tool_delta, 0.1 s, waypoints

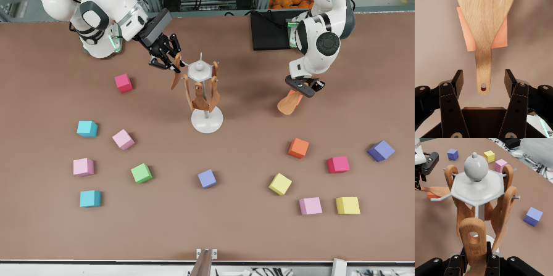R -124 729 498, 58 73 -36, -51 -1 -86, 27. L 391 977 562, 14 98 16, -76 0 65, 60. Camera 1079, -3 95 31, 100 3 0

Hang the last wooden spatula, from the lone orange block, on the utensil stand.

R497499500501499500473 L499500499500500501501
